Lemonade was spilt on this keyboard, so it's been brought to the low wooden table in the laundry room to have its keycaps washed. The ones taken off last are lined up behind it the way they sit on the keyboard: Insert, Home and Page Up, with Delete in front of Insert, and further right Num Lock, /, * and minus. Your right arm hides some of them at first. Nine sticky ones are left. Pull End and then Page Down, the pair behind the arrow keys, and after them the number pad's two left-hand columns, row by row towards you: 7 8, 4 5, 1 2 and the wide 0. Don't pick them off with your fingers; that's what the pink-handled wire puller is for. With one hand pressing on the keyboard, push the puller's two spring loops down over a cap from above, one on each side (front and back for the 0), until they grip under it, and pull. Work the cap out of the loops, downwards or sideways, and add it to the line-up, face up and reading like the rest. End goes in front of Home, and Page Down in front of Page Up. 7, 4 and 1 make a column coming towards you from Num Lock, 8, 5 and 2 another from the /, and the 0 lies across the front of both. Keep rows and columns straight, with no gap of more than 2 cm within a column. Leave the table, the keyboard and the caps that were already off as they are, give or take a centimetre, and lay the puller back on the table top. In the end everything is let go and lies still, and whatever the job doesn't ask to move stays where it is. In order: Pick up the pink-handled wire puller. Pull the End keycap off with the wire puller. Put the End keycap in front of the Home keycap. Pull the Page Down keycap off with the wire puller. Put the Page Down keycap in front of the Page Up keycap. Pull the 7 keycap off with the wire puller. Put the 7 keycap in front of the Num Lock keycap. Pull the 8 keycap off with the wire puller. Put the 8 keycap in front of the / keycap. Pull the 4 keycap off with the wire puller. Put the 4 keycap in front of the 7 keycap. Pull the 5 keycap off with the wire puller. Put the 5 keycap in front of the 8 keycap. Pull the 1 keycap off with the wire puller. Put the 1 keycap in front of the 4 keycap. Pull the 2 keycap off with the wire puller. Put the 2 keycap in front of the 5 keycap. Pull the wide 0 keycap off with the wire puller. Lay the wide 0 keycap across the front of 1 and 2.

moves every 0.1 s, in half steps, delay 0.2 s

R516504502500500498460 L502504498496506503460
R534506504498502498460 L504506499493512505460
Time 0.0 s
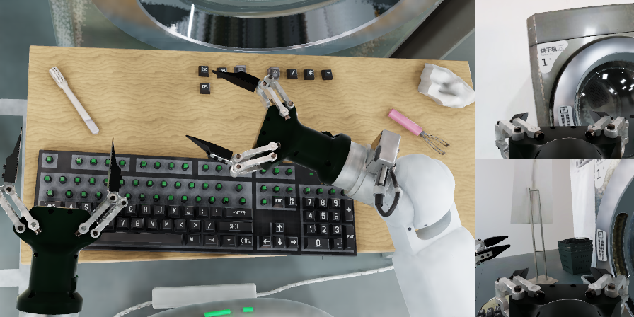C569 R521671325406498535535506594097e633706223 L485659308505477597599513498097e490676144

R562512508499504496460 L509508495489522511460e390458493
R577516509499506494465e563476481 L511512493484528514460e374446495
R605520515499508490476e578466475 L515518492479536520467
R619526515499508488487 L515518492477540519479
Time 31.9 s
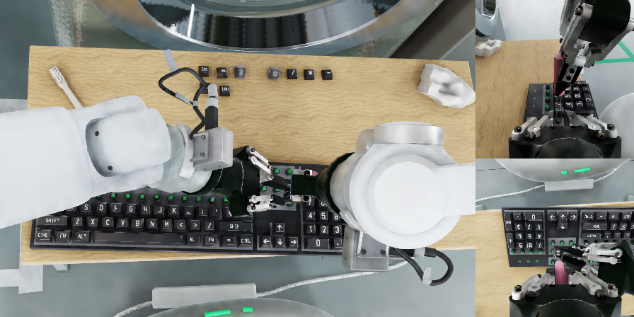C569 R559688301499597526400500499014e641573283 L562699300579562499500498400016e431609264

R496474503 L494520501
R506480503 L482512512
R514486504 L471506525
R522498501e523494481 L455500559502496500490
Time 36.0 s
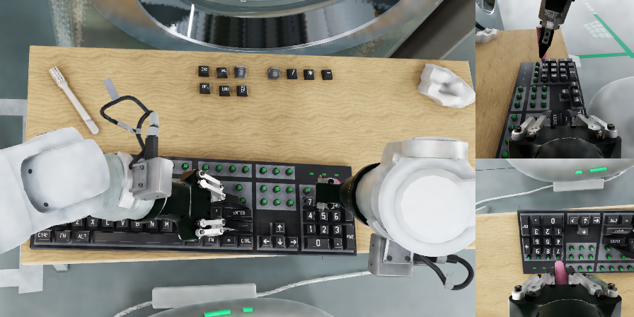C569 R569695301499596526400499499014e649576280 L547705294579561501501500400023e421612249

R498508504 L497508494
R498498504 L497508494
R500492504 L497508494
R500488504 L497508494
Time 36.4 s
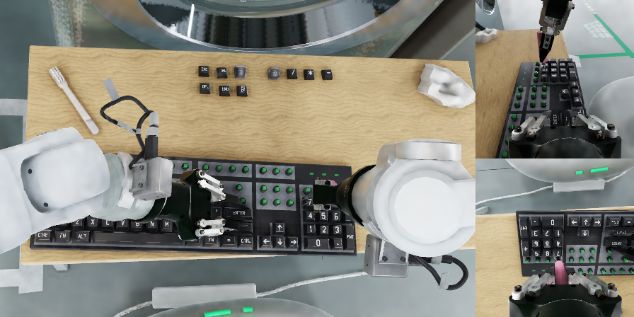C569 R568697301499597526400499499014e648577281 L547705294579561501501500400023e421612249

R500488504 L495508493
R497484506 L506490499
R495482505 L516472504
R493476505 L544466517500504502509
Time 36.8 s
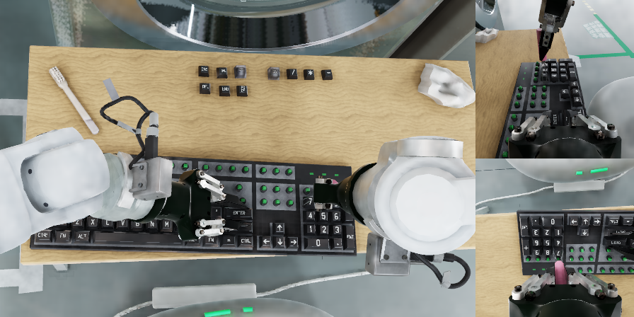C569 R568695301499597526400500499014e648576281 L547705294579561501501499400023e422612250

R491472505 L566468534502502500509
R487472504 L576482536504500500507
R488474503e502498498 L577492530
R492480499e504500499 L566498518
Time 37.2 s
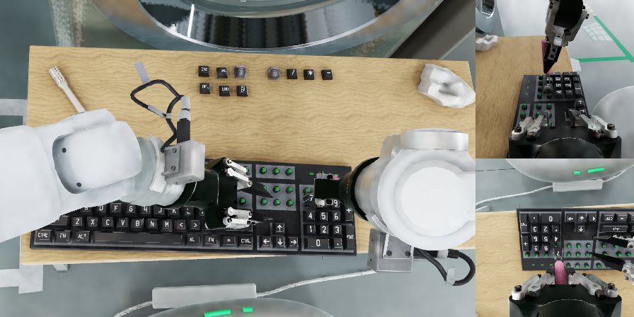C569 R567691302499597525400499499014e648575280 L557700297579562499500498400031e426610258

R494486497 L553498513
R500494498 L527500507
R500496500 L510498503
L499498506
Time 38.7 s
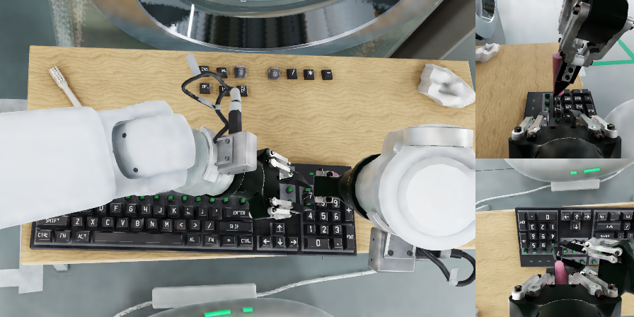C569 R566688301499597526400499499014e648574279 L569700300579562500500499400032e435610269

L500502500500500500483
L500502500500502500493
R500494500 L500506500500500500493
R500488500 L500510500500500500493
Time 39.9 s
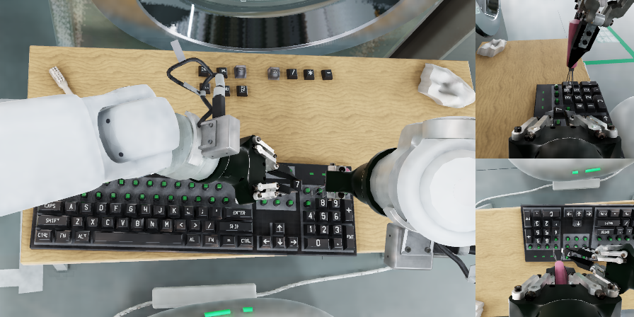C569 R568683302499597526400499499014e653574275 L564702307579561500501498400016e435611269

R519528496 L491508626502494500490
R515532494 L495516624500494502490
R509526495 L501532611
R504520497 L504542601502496500490
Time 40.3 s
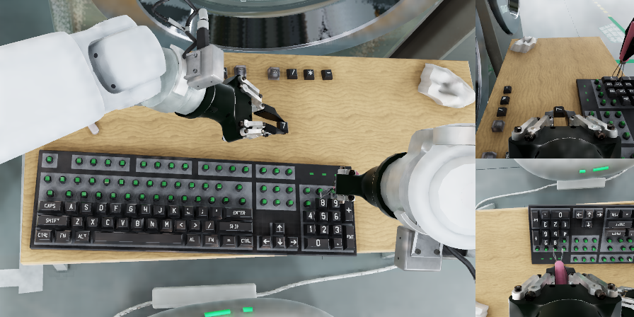C569 R573687302499596527400499499014e655575274 L560702330579561502503498400016e440612275

R502512498 L500546564
R502506498 L500542532
L501524510500498500514
L502512500500500500507
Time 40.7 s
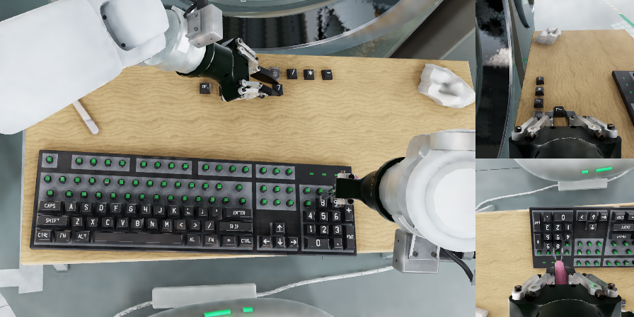C569 R574690302499597526400499499014e655576275 L561709347579562504506499400016e449617283

L502504496
L502502496
L502502496
L502502496
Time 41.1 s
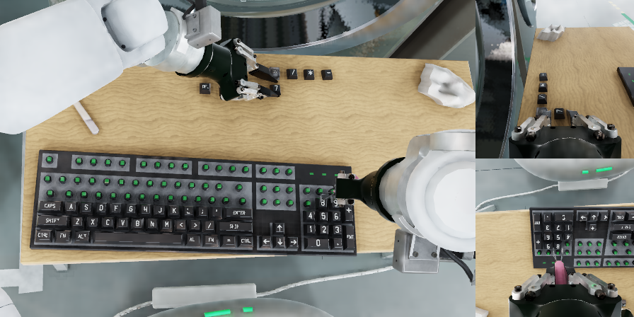C569 R574690302499597526400499499014e655576275 L561711348579562505507499400023e450619283

L502502496
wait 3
L494488499
R500500498 L490476499
L482456480
R500500500 L481446459
L477452423500504500500
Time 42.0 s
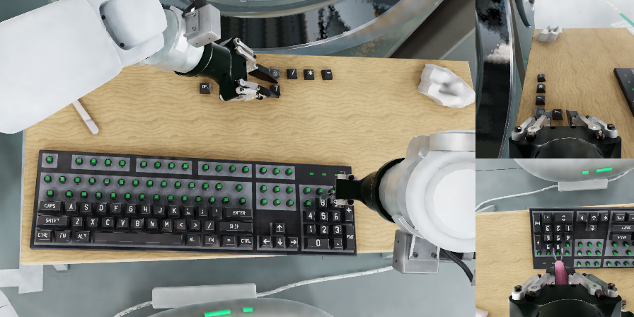C569 R574690301499597526400499499014e655576275 L560709346579562504506499400023e448617282

L472464396
L468480379
L469486371498504500500
L472496364498506500500
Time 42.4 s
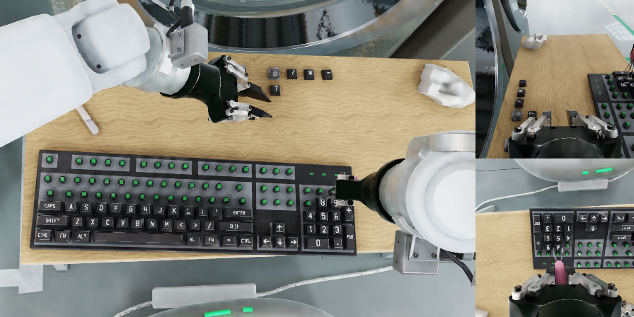C569 R574690301499597526400499499014e655576275 L554700332578562504505500400023e437611272

R500502500 L474502368500506498500
L479514377
L484522387498504500500
R500506498 L496524421
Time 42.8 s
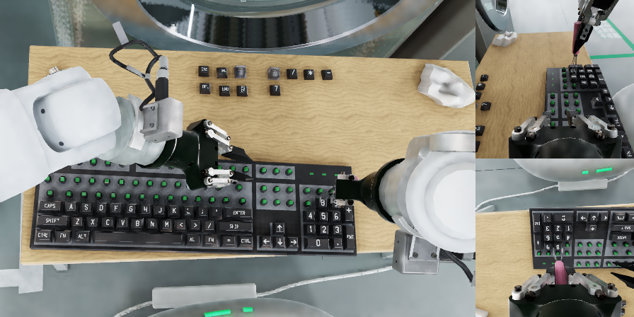C569 R574690301499597526400499499014e655576275 L548701307578562501502500400023e425610257

R500512496 L502526452
R502516496 L500516480
R502516496 L497508490
R500516496 L495508493
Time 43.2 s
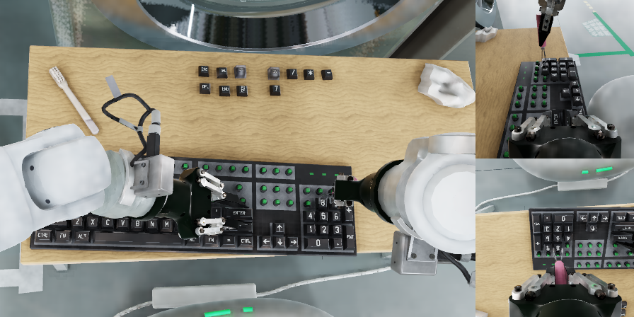C569 R574692301499597526400499499014e655577275 L547705294579562500500500400023e421612250

R500518496 L495508493
R500518498 L495508493
R500516500 L495508493
R500512500 L497508494
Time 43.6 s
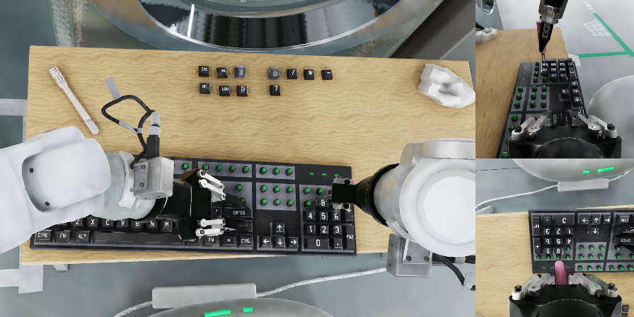C569 R574695301499596526400499499014e654578277 L547705294579561500500500400023e421612249

R498508502 L497508494
R498498502 L497508494
R498492502 L497508494
R500488502 L497508494
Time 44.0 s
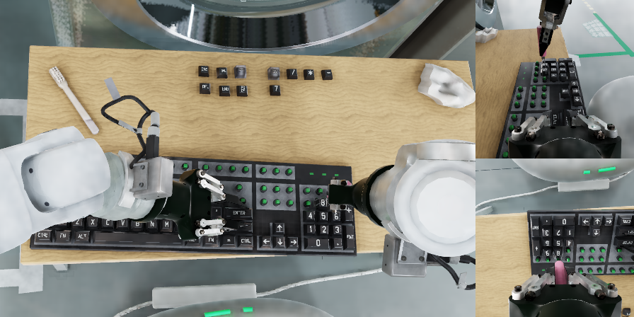C569 R573697301499597526400499499014e654578278 L547705294579561500500500400023e421613249

R500488502 L497508494
R498486504 L510490499
R497484506 L526472505
R493478505 L560466517500502500510
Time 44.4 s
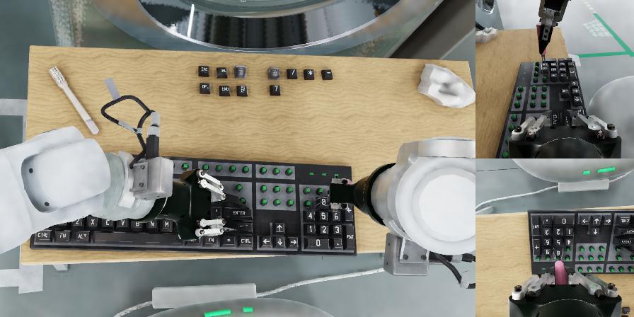C569 R573695301499597526400499499014e654577277 L547705294579562500501500400023e422612250

R492474503 L585466533502502498510
R488472503e502498496 L593480533502502498507
R488474501e500498498 L593490532
R490482497 L578496522
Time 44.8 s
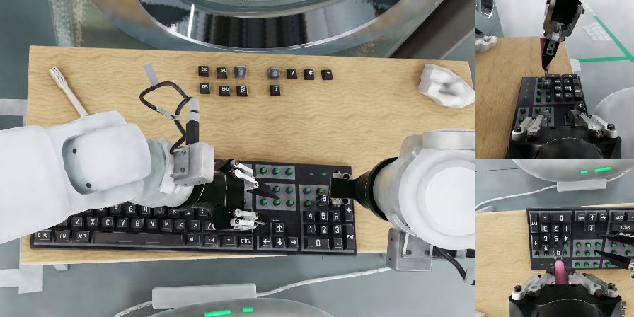C569 R572691302499597526400499499014e654576276 L559700297579562499500498400031e428610260

R497488496 L563498514
R500494498 L531498510
R500496498 L511496505
L501496506
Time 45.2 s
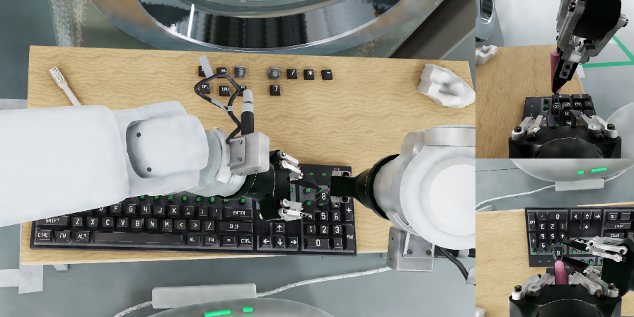C569 R571688301499597526400499499014e654576276 L573700300579562499500499400032e437611272

L501496506
L501496504
L501496504
L501496504
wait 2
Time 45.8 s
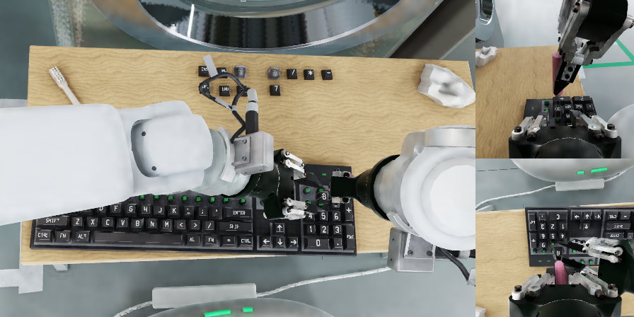C569 R571688301499597526400499499014e654576276 L574700300579562499500499400032e438611273

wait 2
L500500500500500500476
L500502500500500500476
L500502500500500500484
L500502500500500500493
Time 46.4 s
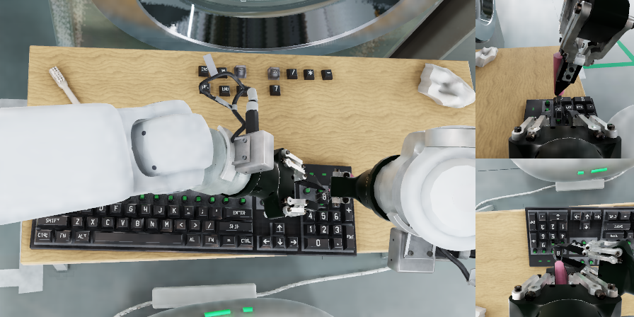C569 R571688301499597526400499499014e654576276 L574699300579561499500499400021e438611273

R500494500 L500506500500500500493
R500488500 L500510500500500500493
R498480502 L496516500
R496474503 L494522501
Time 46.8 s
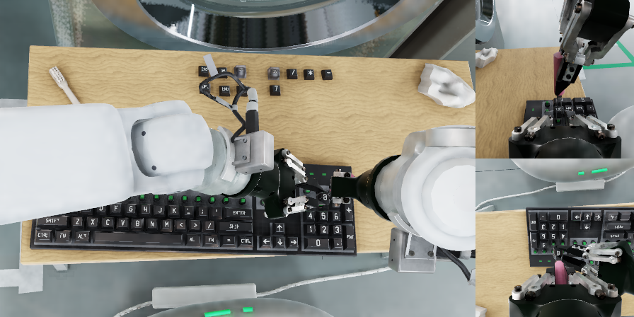C569 R571687301500597526400500499014e654575275 L575699300579561499500499400016e438611273

R494476503 L476522515
R499486496 L471506525500498502490
R496500487e491484495 L464500562
R490510485e482484502 L465498586500496500490
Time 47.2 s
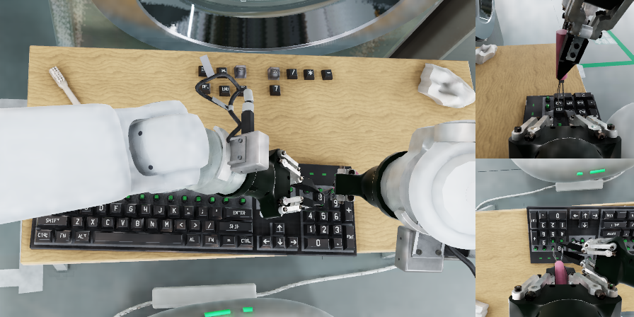C569 R571683301499597526400499499014e655574274 L573702302579561499500499400016e438612273

R492522483 L474500616502494500490
R492526483 L487498623
R494528487 L497508627502494500490
R495528491 L500516629500492500490
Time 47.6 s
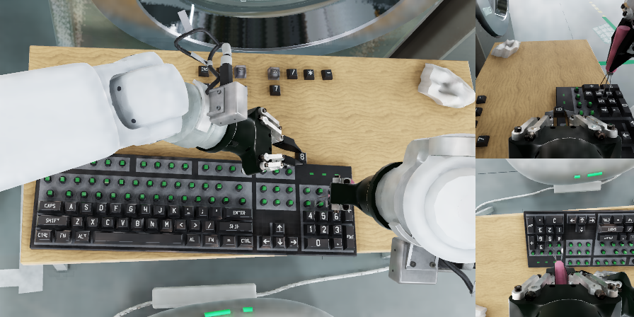C569 R569685298499596526400499499014e652572274 L567701319579561500501499400016e440612274

R499522494 L507530612
R499518494 L508540602502496502490
R498510498 L502544565
R500506500 L500540536
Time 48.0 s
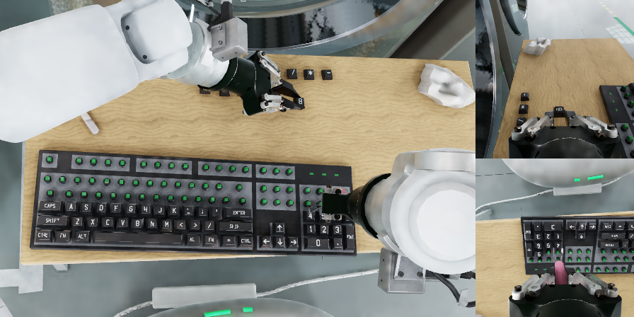C569 R569689296499597526400499499014e650573277 L568705341579562502504499400016e449616283

L499524512500498500514
L500512500500498500507
L500504498
L500502496
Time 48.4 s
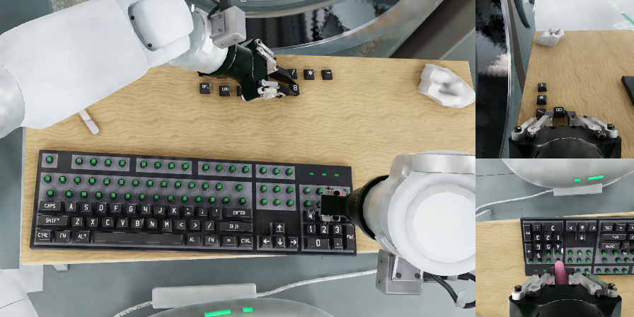C569 R569690296499597526400499499014e649573277 L569711348578562504506499400021e454620286

L498502498
L498502498
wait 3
L494490499
R500500498 L490476499
L484458484
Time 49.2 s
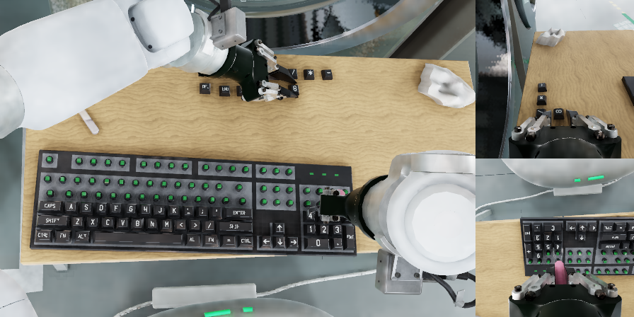C569 R568690296499597526400499499014e649573277 L568711348578562504506499400023e454620286

L482450466500502498500
L478454437
L470464420500504500500
L464476401
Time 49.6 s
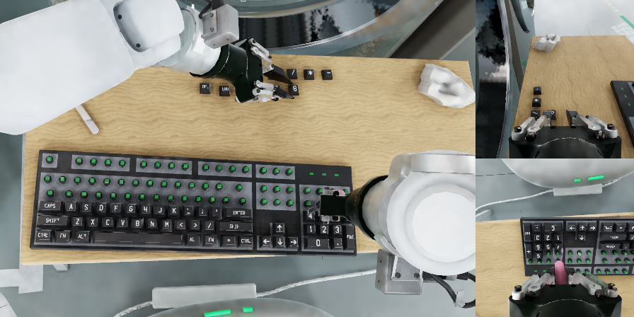C569 R569690296499597526400499499014e649573277 L564704343579562504506499400023e448616281

L463482393500506500500
L464490385500506500500
L463494389
L466502385498504500500
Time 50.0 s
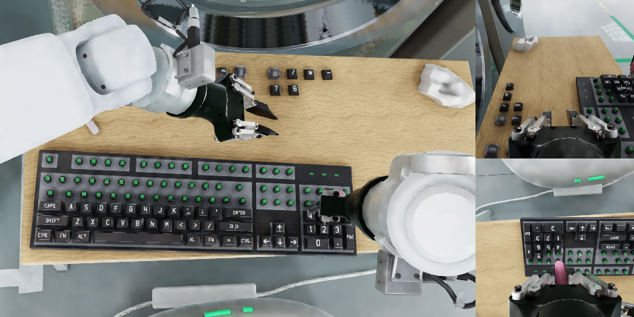C569 R569690296499597526400499499014e649573277 L557700327578562503504499400023e437611271

R500502500 L465506387498506498500
L474514400
L480522415
R502506498 L493522441500504500500
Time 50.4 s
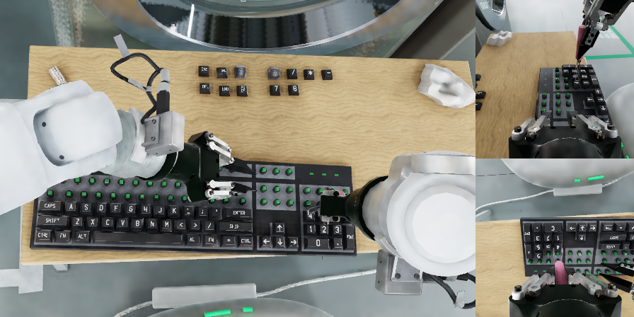C569 R568690296499597526400499499014e649573278 L548702303579562501502499400023e424611255

R502512498 L501522462
R502516496 L504512486
R502516498 L499508492
R502516498 L497508494
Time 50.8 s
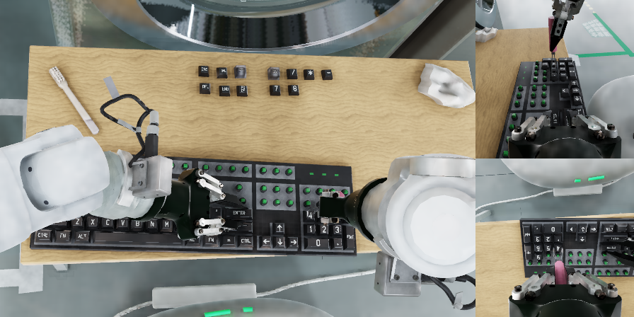C569 R569692296499597526400499499014e649574278 L547705294579561500500500400023e421613249

R500516500 L497508494
R500516500 L497508494
R500516502 L497508494
R500512502 L497508494
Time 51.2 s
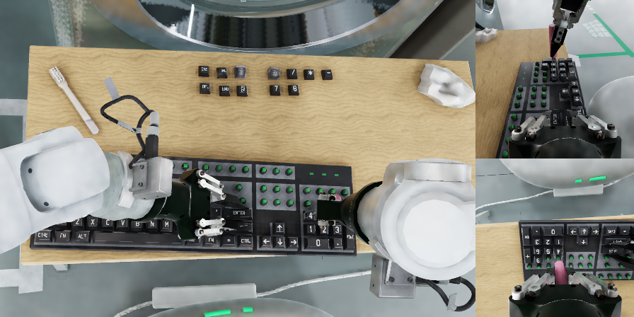C569 R569695296499597526400499499014e648575280 L547705294579561500500500400023e421613249

R500508504 L497508494
R499498506 L497508494
R499492506 L497508494
R500488504 L497508494
